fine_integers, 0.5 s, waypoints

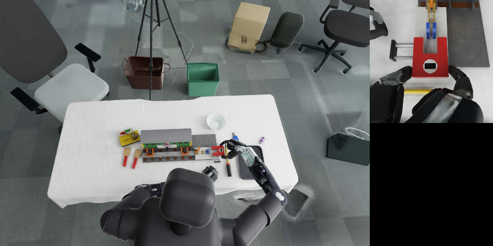R 421 -212 55, -8 61 -79, 99 13 0, 55, tips 17 4 126, 21 86 147, 6 39 86, -11 34 83, -29 33 81. L 322 -146 45, 92 -7 -38, 11 -90 42, 0, tips -34 22 128, -30 57 142, -11 34 85, 6 36 82, 22 39 80. Camera -10 -12 1197, 46 2 -89, 7 -100 2
42099,-21188,5540,-16987,-19454,-5832,5494,1727,404,12634,2142,8600,14748,583,3852,8638,-1131,3437,8278,-2854,3259,8075,32228,-14640,4462,23406,4775,15366,0,-3409,2217,12753,-3008,5705,14156,-1147,3434,8459,610,3617,8240,2200,3851,7957

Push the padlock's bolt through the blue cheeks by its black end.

42067,-20671,5216,-17027,-19424,-5826,792,1727,396,12632,2141,8582,14749,583,3852,8638,-1131,3437,8278,-2854,3259,8075,32242,-14643,4467,23394,4773,15366,0,-3402,2159,12762,-3011,5717,14160,-1147,3434,8459,608,3618,8234,2200,3851,7957
